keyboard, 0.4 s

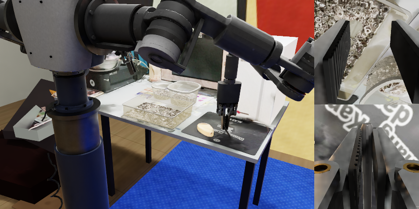R 286 499 957, 0 100 0, 100 0 6, 7. L -125 341 1258, 31 95 -3, 11 0 99, 30. Camera 539, 0 39 92, 100 0 0

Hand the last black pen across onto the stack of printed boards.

R> r17 w1 x5 L> z2
